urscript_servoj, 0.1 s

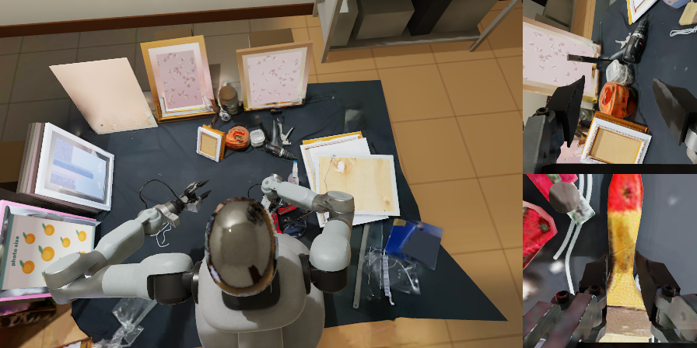R joints -21 68 -56 65 -47 6 -56, 366 -96 21, 0 0 -100, 48 87 0, 22. L joints 48 -13 31 -101 17 -24 -16, 390 191 332, 57 -73 -37, -57 -3 -82, 55. Camera -5 -39 1605, 32 -1 -95, -8 -100 -2
servoj([-0.3699, 1.1902, -0.9823, 1.1311, -0.8144, 0.0964, -0.9805]) # right
rq_move(194) # right
servoj([0.8464, -0.2333, 0.5476, -1.7698, 0.2963, -0.4131, -0.2711]) # left
rq_move(102) # left

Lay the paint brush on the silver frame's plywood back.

servoj([-0.3548, 1.1502, -0.9699, 1.2508, -0.7996, 0.0542, -1.0496]) # right
rq_move(255) # right
